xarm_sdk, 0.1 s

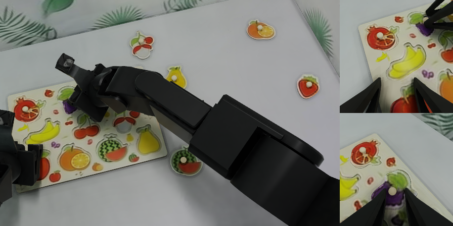R 606 117 12, 48 58 -66, 78 -63 2, 29. L 518 232 10, 65 -30 -70, -41 -91 1, 49. Camera 118 59 759, 46 -14 -88, -29 -96 0
right.set_servo_cartesian([605.8, 117.3, 11.8, 178.6, -48.7, 52.0])
right.set_gripper_position(246)
left.set_servo_cartesian([518.5, 231.9, 9.6, 179.6, -45.6, -24.0])
left.set_gripper_position(417)

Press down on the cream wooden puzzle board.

right.set_servo_cartesian([602.6, 119.8, 10.9, 178.8, -49.2, 52.2])
right.set_gripper_position(252)
left.set_servo_cartesian([515.6, 233.8, 4.4, 179.9, -44.2, -23.7])
left.set_gripper_position(425)
